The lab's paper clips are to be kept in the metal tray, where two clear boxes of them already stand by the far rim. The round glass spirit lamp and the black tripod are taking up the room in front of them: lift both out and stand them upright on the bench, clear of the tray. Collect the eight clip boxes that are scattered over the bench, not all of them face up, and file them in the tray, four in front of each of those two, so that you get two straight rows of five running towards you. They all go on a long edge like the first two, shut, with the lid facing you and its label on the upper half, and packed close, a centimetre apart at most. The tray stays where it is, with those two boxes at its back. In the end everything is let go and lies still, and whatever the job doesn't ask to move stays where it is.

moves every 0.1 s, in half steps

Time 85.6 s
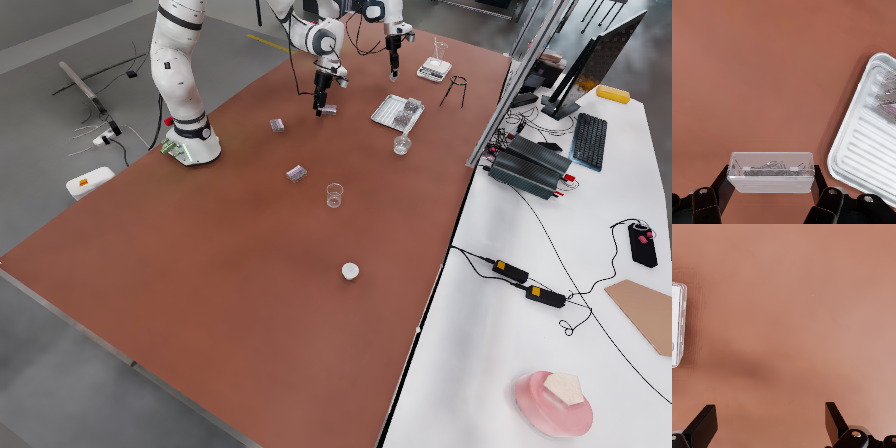C554 R492705548480593470519473405089e432566512 L592698632524594476494477403067e523553697

R349484455514484536500 L499510410512534462490
R392484460509490523500 L510506436509522470490
R370486460514488529500 L514502413510526461490
R364488458517488531500 L516504385508532452490
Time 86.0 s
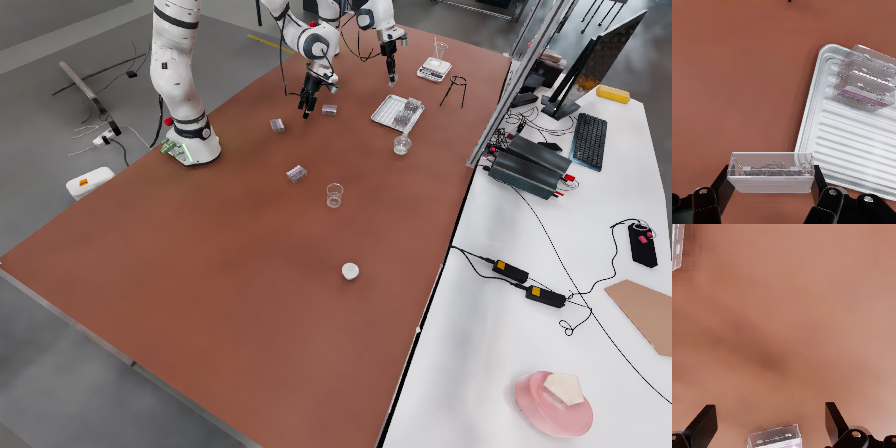C554 R476705546466591476530487405089e429563508 L590698620536589474475482405067e516557685

R354488456520488535500 L517508359509538441490
R378486455514492526500 L525522357508534442490
R405486459508494517500 L534534366507528444490
R434484465502496508500 L544540397506518456490
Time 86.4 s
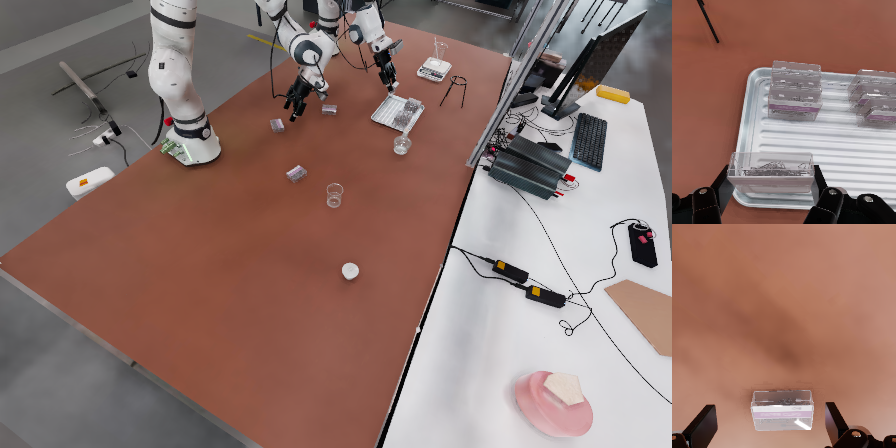C554 R462706544454587483536501407089e427561505 L589699600552578467454493412067e503568668

R454482471 L551542421504510466490
R466482475 L551534450503504478490
R472484474494502498500 L545524470499498487490
R474484475494502498500 L534512482499496494490
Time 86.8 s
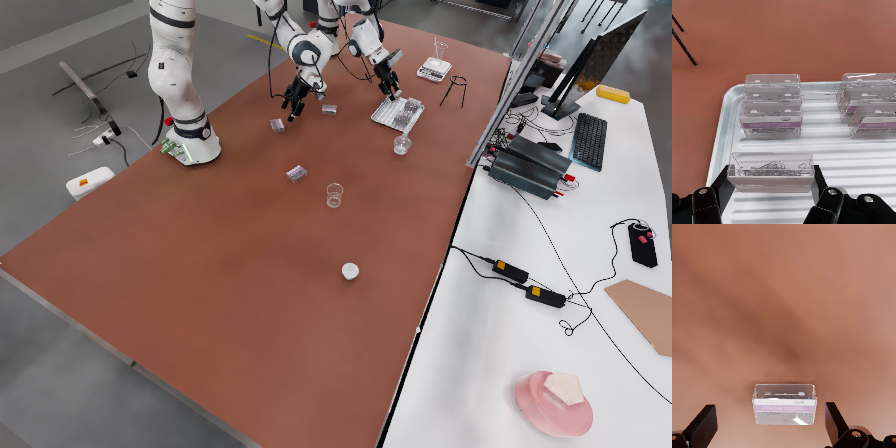C554 R460705544453587484537503407089e426560505 L593704593560572465449500414067e498580657

R475484473494504498500 L526504491
R477486477494504498500 L521500495
R484488481494502498500 L519500496
R490492490 L518500498
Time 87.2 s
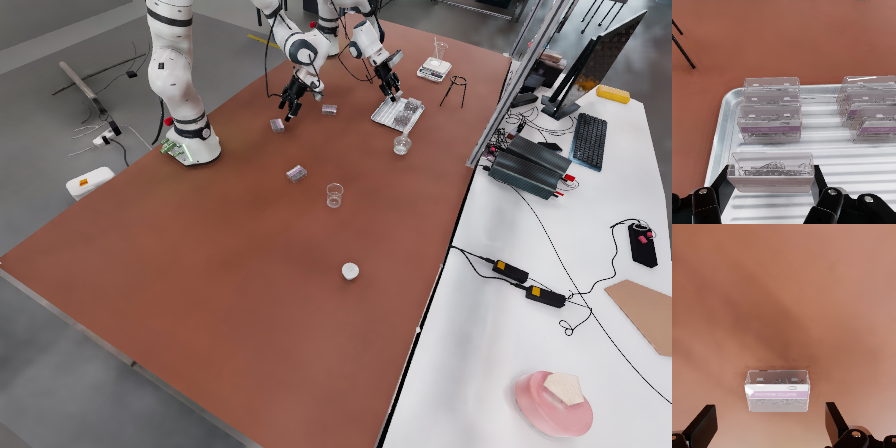C554 R458703541453587482537501407089e423558504 L594705592560572465449501414067e498581656

R495498497 L516502499
L514502500
R502504504 L510504500
R504506505 L503506499
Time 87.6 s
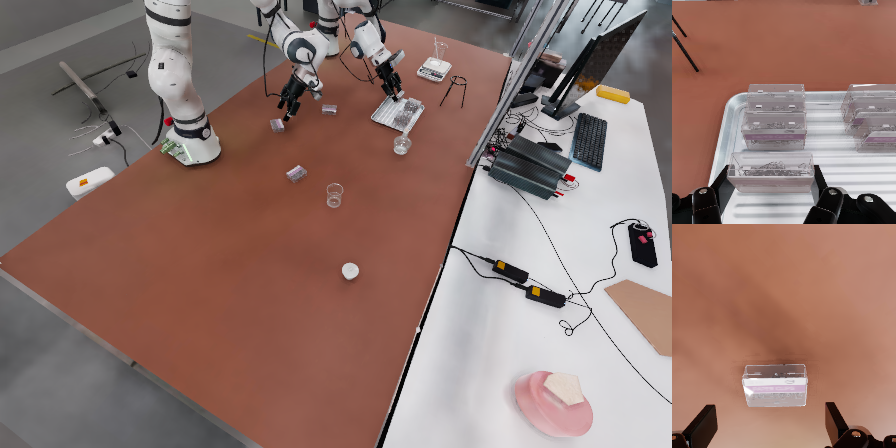C554 R457703540453587482536500407089e422557504 L596704592561571465451500413067e499582656

R505506503 L500506500
R505506503 L497504501
R505506503 L497504501
R505506503 L496502499
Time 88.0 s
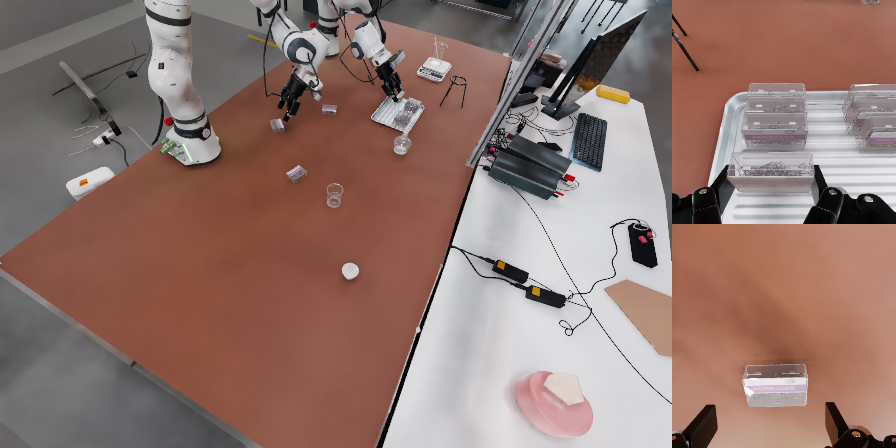C554 R457703540453587482536500407089e422557504 L596705592561572466451500413067e499582656

R505506503 L496500499
R505504503
R506504502
R506502499
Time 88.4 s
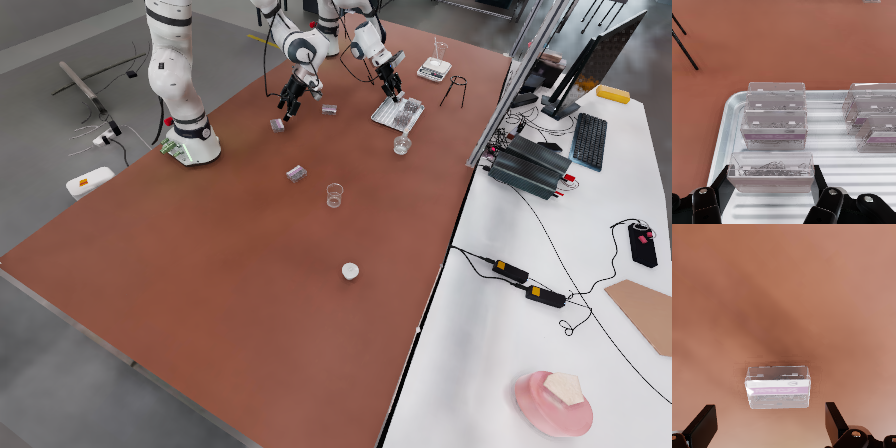C554 R457703541453586482536500407089e423558504 L596705592561572466451500413067e499582656

R504502498
R503500495
R502500497
R502500497
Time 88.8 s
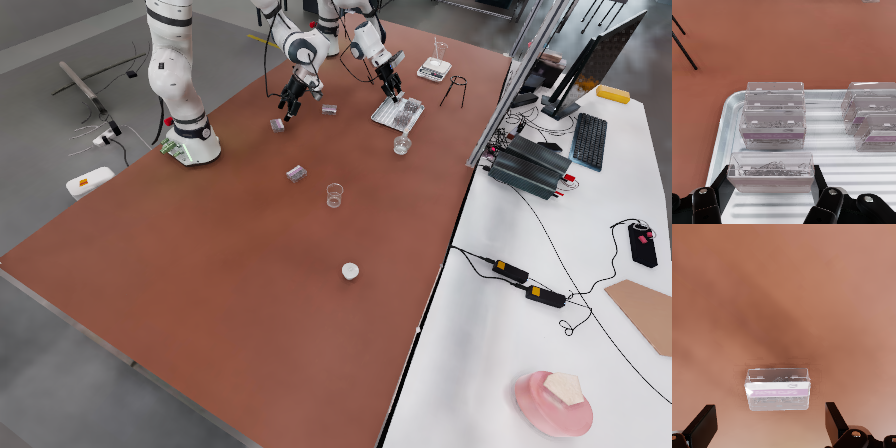C554 R457704541453586482536500407089e423558504 L596705591561572466451500413067e499582656

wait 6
R492510497 L504502501
R487520494 L511506498
R482534490 L521512490
R477544487 L532518485
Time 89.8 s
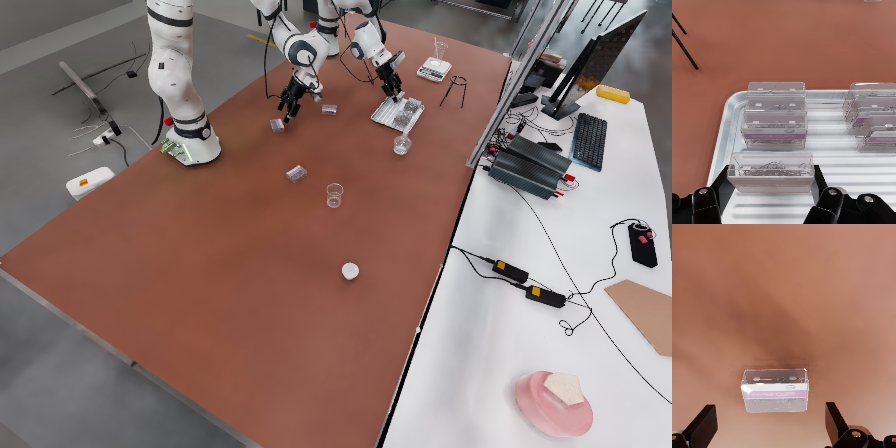C554 R456706540452586481536499407089e424559504 L596705592561572466452500412067e499582655

R481542489 L538522480
R483534493 L539528475
R491522496 L533528477
R494512498 L525528478
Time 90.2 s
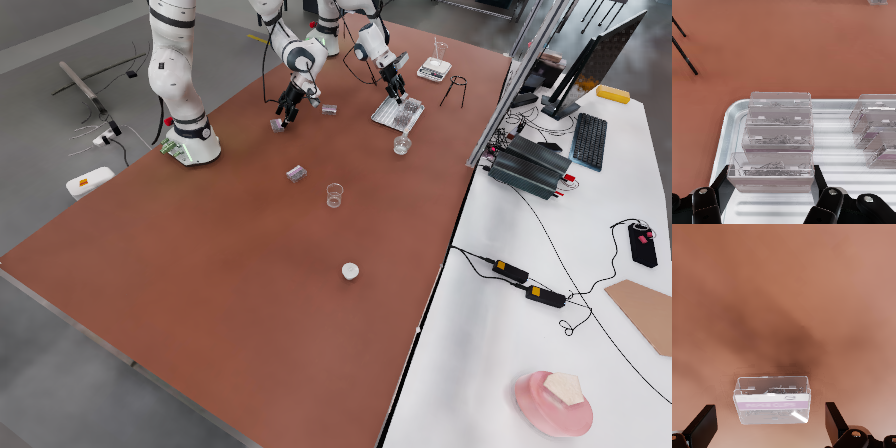C554 R454710539452585481536500407089e426560505 L601706590561572467452500412067e503584654

R498508499503502495500 L517524482
R498506499503502495500 L510522485
R497506498 L506518487
R496504499 L505518489
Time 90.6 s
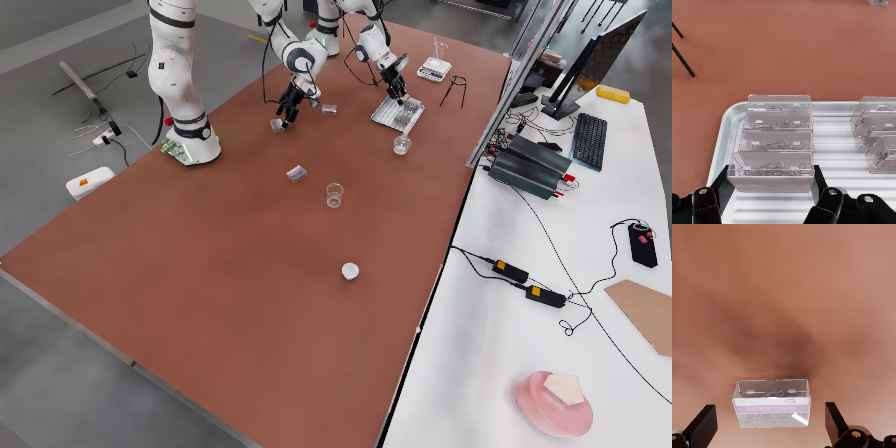C554 R455711539452586481536500407089e427560505 L602707589561572467452500412067e503585654

R492508497 L506518492
R491510496 L506518492
R489512495 L507516493501502498522
R488514497 L506510495499502497522
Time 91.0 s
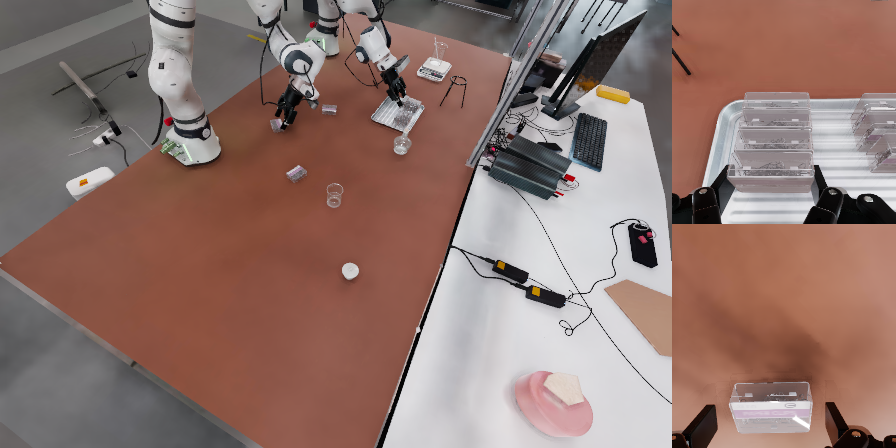C554 R453712539453586482536500407089e427560505 L602708589560572467451500413067e504586653

R491512496 L499496502498502499522
R494512498 L489484509498500499515
R496508499500500500460 L484462513498500499506e482470519
R499506502500500500460 L481444516
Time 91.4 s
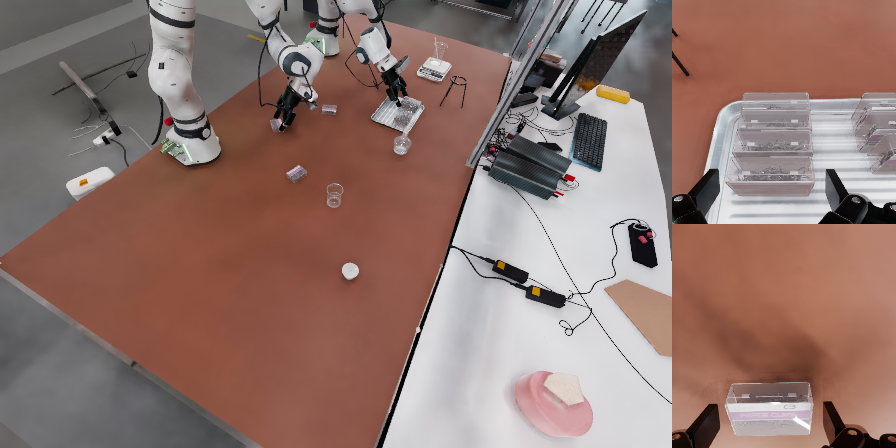C554 R452714538453587482536500407081e427560505 L603708588561572466451501413089e504586653

R501494503500500500460 L479420531501498506500
R501482503500500500460 L474408548505496511500
R517460507497504493460 L484400584515490527500
R534438511495508489460 L489398611522488542500
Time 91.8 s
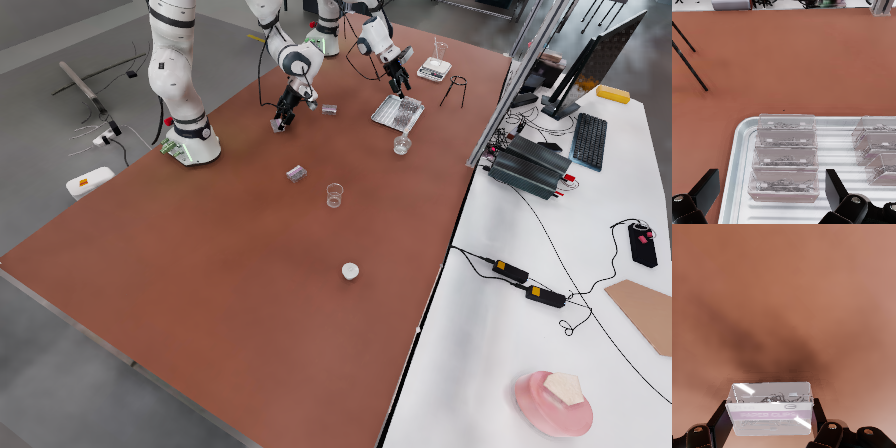C554 R453713538454587482535499406067e426560505 L605697592560575471454502411089e502577659

R582426522489518473460 L488404637523488555500
R621422532483524462490 L478412652519492561500
R651436538477532453490 L467424659514496565500
R666454541476536447490 L457434659511500566500
